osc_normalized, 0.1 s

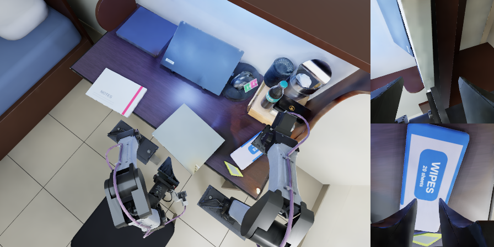R 290 -213 63, 35 -4 -94, -12 -99 0, 29. L 8 63 17, 95 3 -32, -32 8 -94, 74. Camera -17 -47 853, 25 18 -95, 58 -81 0

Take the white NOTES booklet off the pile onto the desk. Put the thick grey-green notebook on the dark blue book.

[0.000, 0.000, 0.000, 0.000, 0.000, 0.000, 0.36, 0.001, 0.001, 0.002, 0.000, 0.000, 0.000, -0.72]
